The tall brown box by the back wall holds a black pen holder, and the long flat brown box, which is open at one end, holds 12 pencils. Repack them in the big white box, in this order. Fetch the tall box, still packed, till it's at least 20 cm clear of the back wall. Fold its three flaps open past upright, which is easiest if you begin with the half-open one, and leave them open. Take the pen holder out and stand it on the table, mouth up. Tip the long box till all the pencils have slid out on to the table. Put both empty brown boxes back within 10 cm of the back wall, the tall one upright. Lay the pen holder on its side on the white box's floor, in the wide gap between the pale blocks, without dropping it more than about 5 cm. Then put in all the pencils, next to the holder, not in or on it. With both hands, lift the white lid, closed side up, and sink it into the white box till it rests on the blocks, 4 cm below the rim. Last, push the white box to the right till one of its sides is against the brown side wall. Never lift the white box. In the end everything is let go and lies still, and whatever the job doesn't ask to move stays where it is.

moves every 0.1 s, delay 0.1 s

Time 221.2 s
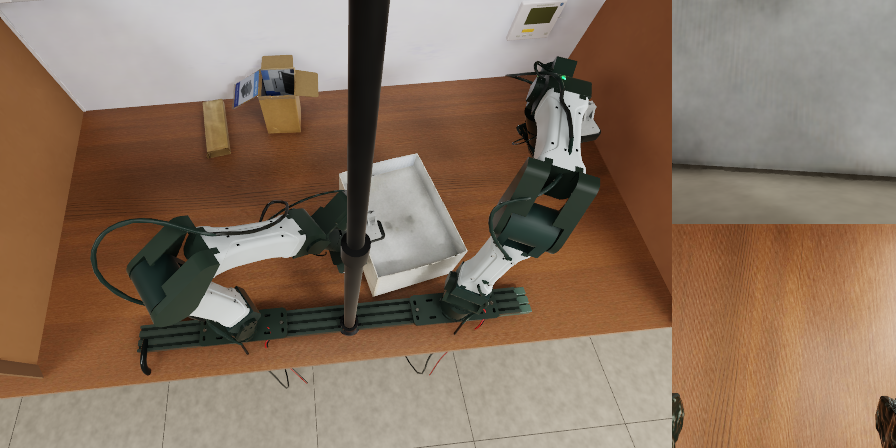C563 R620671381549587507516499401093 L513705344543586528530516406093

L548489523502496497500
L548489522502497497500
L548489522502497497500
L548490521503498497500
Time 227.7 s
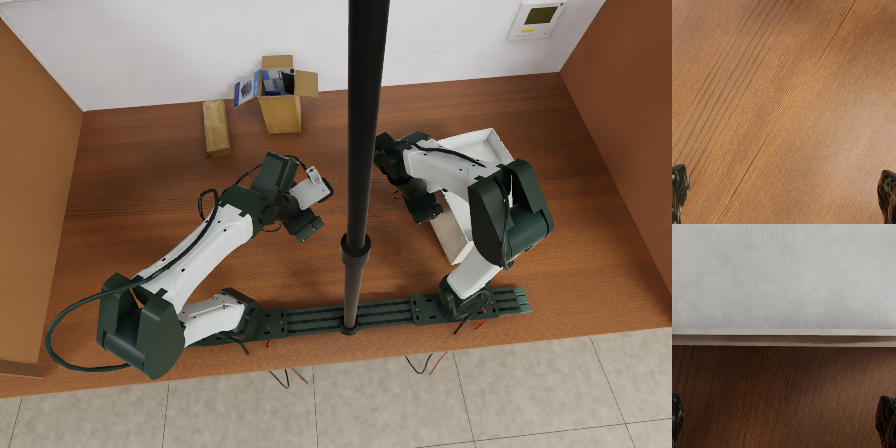C563 R556698369546587517529503404093 L483686358536583543556517419093

R502509498496499497500 L486509493498497501500
R501507499496499498500 L487509493499497501500
R501507499496499498500 L488509494499496501500
R501506499496499498500 L488510493498496501500
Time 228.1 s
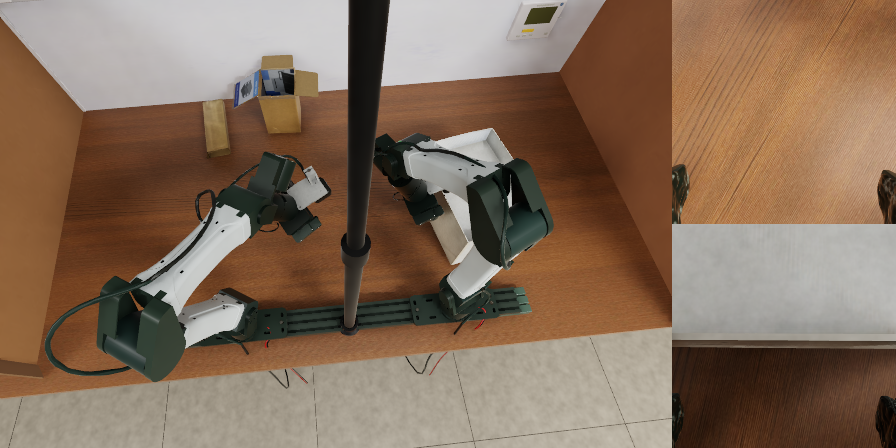C563 R556699369546587516528503404093 L482686357536583543556518419093

R501506499496498498500 L489510494498496502500
R501505499497499498500 L491507496499497501500
R500502500 L494504498
R500501500 L495502500
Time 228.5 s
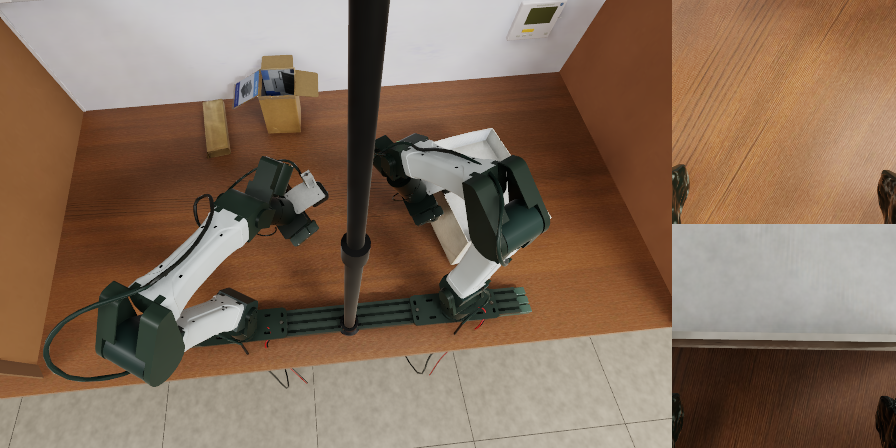C563 R556700369548587514529499404093 L480688356535584542557517420093

L498501500
L498501500
hold
hold
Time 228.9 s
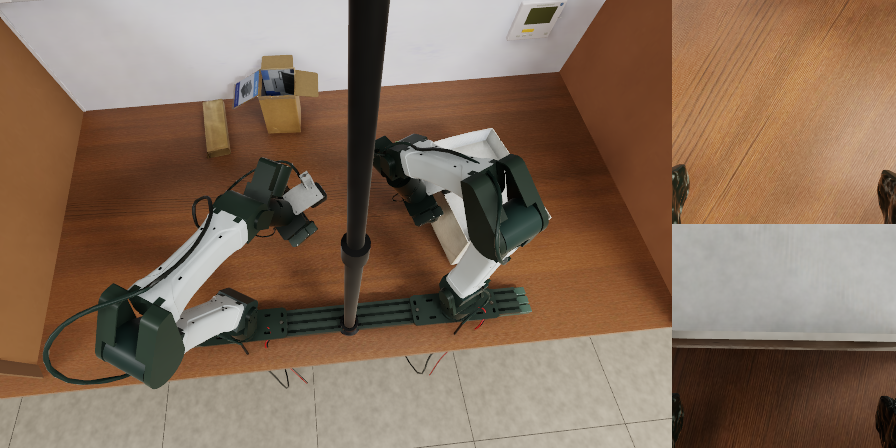C563 R556701369548587514529499404093 L480689356534584543558517420093

hold
R509501503
R518503506
R525503506500501500500
R528501504
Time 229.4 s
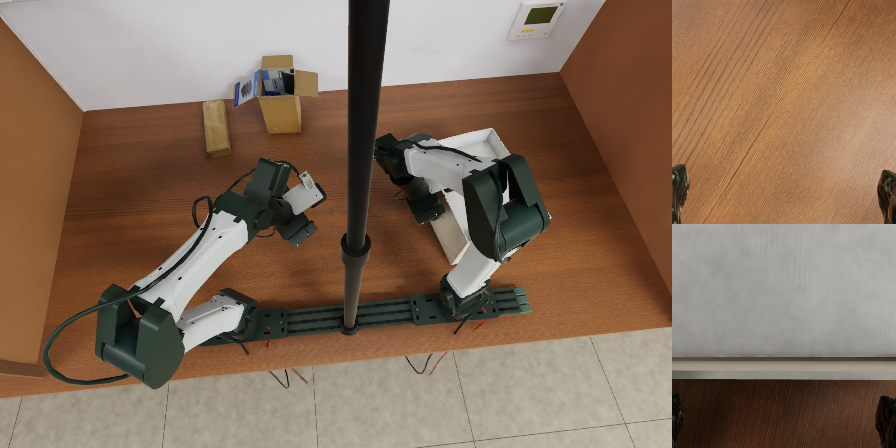C563 R559702371547587513528500404093 L479689356534584543558517420093

R529498506500501499500
R532496507
R537495508500502498500
R540495508500502498500
